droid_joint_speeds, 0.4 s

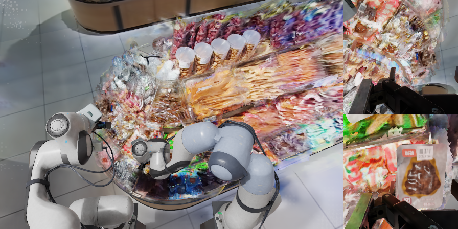R joints 30 22 28 -128 -42 150 19, 310 167 956, 21 2 -98, -93 32 -19, 82. L joints 4 -62 6 -158 2 126 8, 353 361 1298, 49 1 -87, 0 100 1, 88. Camera -111 35 2120, 53 -2 -85, -2 -100 1

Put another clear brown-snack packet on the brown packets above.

[0.01, 0.06, -0.03, 0.03, -0.06, 0.02, 0.04, 0.07, 0.00, 0.00, 0.00, 0.00, 0.00, 0.00, 0.00, 0.00]
